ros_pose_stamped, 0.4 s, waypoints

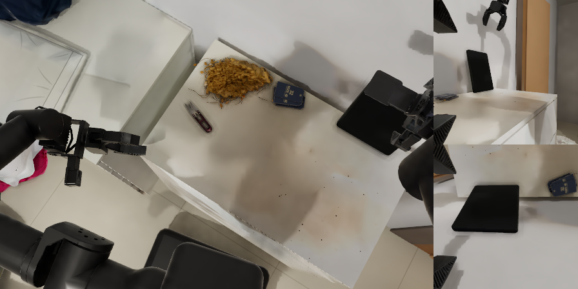R 555 -269 367, 41 -8 -91, 89 -15 42, 103. L 312 275 121, 28 -96 0, -1 0 -100, 103. Camera 150 10 1200, 21 9 -97, 38 -93 0
right_pose: {position: {x: 0.5547, y: -0.2688, z: 0.3670}, orientation: {x: 0.746, y: 0.630, z: 0.134, w: 0.169}}
right_gripper: {position: 0.1030}
left_pose: {position: {x: 0.3122, y: 0.2747, z: 0.1215}, orientation: {x: -0.103, y: 0.701, z: -0.698, w: 0.100}}
left_gripper: {position: 0.1030}

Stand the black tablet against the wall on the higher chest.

right_pose: {position: {x: 0.5522, y: -0.2685, z: 0.3612}, orientation: {x: 0.747, y: 0.631, z: 0.134, w: 0.162}}
right_gripper: {position: 0.1029}
left_pose: {position: {x: 0.3128, y: 0.2745, z: 0.1215}, orientation: {x: -0.105, y: 0.702, z: -0.698, w: 0.100}}
left_gripper: {position: 0.1029}
